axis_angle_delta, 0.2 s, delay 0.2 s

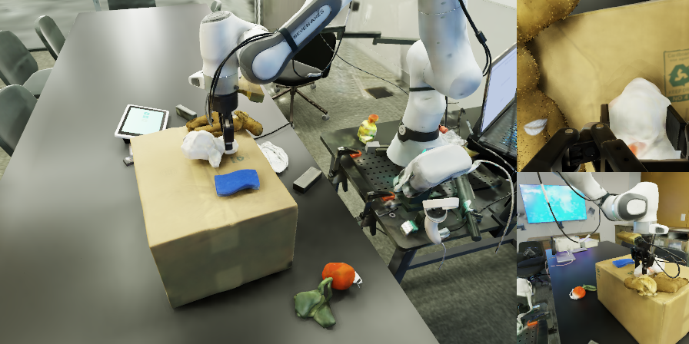R 639 -5 294, 0 0 -100, 3 100 0, 49. Camera 735 798 845, -17 -75 -64, -97 23 0

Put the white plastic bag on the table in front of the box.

position: -2.3 0.0 5.7; rotation: 0.05 0.30 0.95 0.8; gripper: 1.0
